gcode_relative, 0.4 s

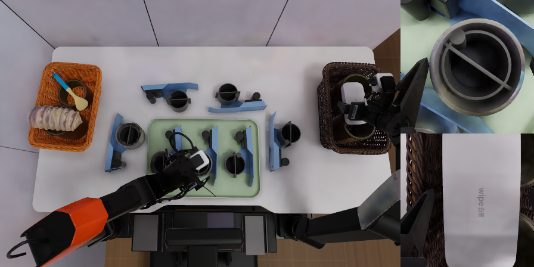R 384 -455 131, 56 0 -83, 1 -100 1, 85. L 203 16 66, 34 -51 -79, -84 -55 0, 94. Camera 145 4 847, 20 1 -98, 1 -100 -1

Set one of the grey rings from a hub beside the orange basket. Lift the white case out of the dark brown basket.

T1 G91 G1 X0.0 Y0.0 Z0.0 A-0.1 B0.1 C-0.1 S19.2
T2 G91 G1 X0.9 Y0.3 Z0.2 A-0.1 B-0.3 C0.2 S41.6
